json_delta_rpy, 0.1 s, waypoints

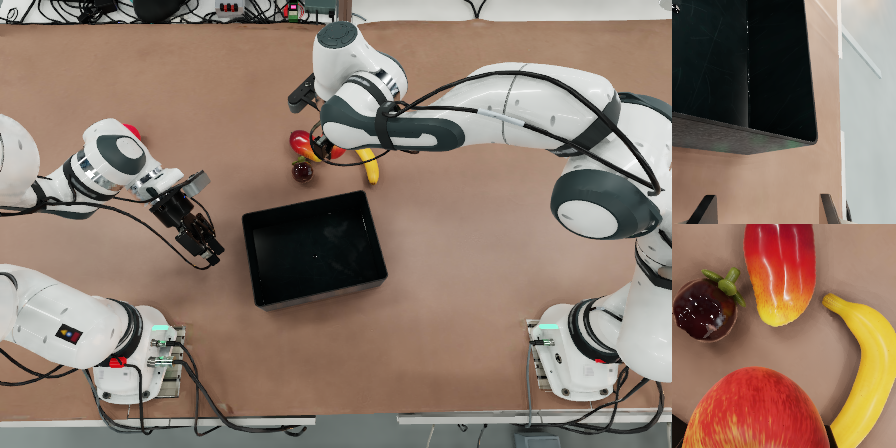R 436 41 159, 0 0 -100, 78 -63 0, 69. L 159 315 143, -60 -59 -54, -62 -7 78, 60. Camera -95 51 1028, 35 -1 -94, -1 -100 1

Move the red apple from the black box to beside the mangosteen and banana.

{"right": {"position": {"x": -1.8, "y": -1.4, "z": -60.3}, "rotation": {"roll": -0.4, "pitch": 0.2, "yaw": -0.2}, "grip": 0.33}, "left": {"position": {"x": -0.9, "y": 0.1, "z": 0.3}, "rotation": {"roll": -0.1, "pitch": -0.1, "yaw": 0.0}}}
